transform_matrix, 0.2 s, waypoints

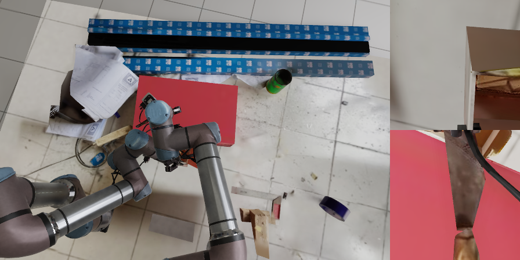R 542 87 231, 23 8 -97, -52 85 -5, 24. L 353 -21 133, -11 -55 -82, 98 7 -18, 5. Camera 325 -96 1211, 18 4 -98, 26 -97 0
right matrix: -0.821 -0.524 0.225 0.542 -0.520 0.850 0.080 0.087 -0.234 -0.051 -0.971 0.231; gripper: 0.024
left matrix: -0.157 0.981 -0.112 0.353 0.829 0.070 -0.554 -0.021 -0.536 -0.180 -0.825 0.133; gripper: 0.005

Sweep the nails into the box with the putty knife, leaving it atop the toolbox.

right matrix: -0.872 -0.458 0.172 0.566 -0.456 0.888 0.054 0.058 -0.178 -0.032 -0.984 0.223; gripper: 0.000
left matrix: -0.157 0.982 -0.102 0.356 0.829 0.075 -0.554 -0.020 -0.537 -0.172 -0.826 0.133; gripper: 0.000
